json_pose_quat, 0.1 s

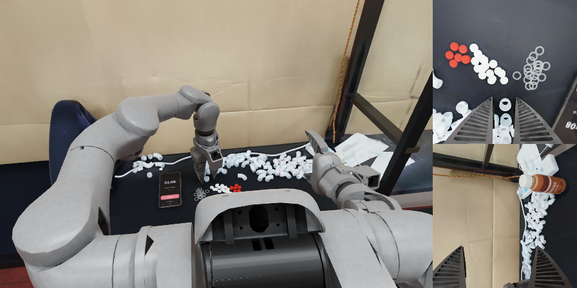R 430 -248 263, 93 0 -38, -38 1 -93, 119. L 603 41 17, 9 2 -100, -34 94 -1, 35. Camera -186 49 856, 76 -5 -65, -8 -100 -3
{"right": {"position": [0.430, -0.248, 0.263], "rotation": [0.394, -0.585, 0.589, -0.393], "gripper": 0.119}, "left": {"position": [0.603, 0.041, 0.017], "rotation": [0.046, -0.171, 0.984, 0.004], "gripper": 0.035}}

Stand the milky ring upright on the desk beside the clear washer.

{"left": {"position": [0.602, 0.042, 0.019], "rotation": [0.046, -0.173, 0.984, 0.004], "gripper": 0.034}}
